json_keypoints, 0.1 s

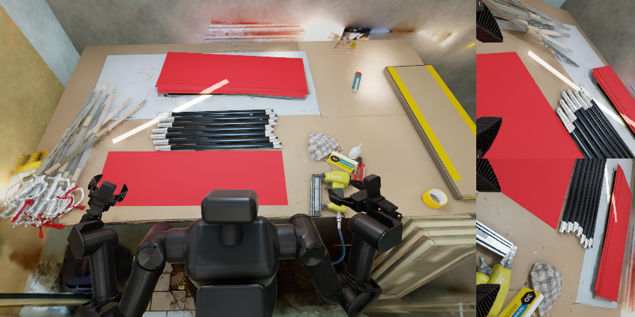R 261 -451 220, 75 29 -59, 35 -94 -1, 105. L 331 520 190, 88 7 -48, -23 -81 -54, 90. Camera -171 -13 1169, 52 -2 -85, -3 -100 0
{"right": {"points": [170.8, -485.6, 290.9, 239.1, -392.4, 220.4, 283.5, -509.5, 219.8]}, "left": {"points": [225.4, 512.3, 247.4, 317.7, 475.4, 160.4, 343.4, 564.9, 219.8]}}

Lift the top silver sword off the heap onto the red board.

{"left": {"points": [248.8, 526.8, 215.0, 347.0, 514.9, 131.3, 364.0, 583.9, 198.6]}}
